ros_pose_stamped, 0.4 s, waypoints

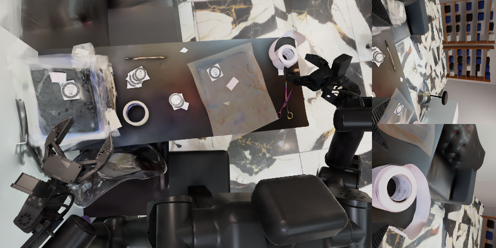R 537 -259 56, 71 41 -57, 50 -86 0, 103. L 266 434 278, 88 -39 -28, -40 -92 3, 103. Camera 216 247 866, 8 -9 -99, 0 -100 9
right_pose: {position: {x: 0.5373, y: -0.2588, z: 0.0561}, orientation: {x: -0.857, y: -0.230, z: -0.445, w: 0.122}}
right_gripper: {position: 0.1030}
left_pose: {position: {x: 0.2658, y: 0.4343, z: 0.2778}, orientation: {x: 0.784, y: -0.154, z: 0.586, w: 0.135}}
left_gripper: {position: 0.1030}

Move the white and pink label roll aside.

right_pose: {position: {x: 0.5784, y: -0.2366, z: 0.0202}, orientation: {x: -0.857, y: -0.230, z: -0.444, w: 0.123}}
